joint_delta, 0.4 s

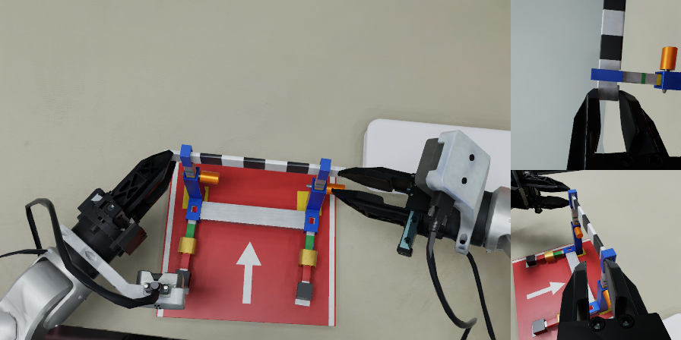R joints -58 -72 60 9 68 -6 57, 298 -72 158, 14 95 -28, 99 -14 1, 14. L joints 4 40 -19 -29 58 2 1, 287 110 134, 89 -45 0, 0 0 -100, 19. Camera 99 -29 689, 34 8 -94, 23 -97 0

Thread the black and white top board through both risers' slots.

R621353496108523491113486 L500500500500500500500481
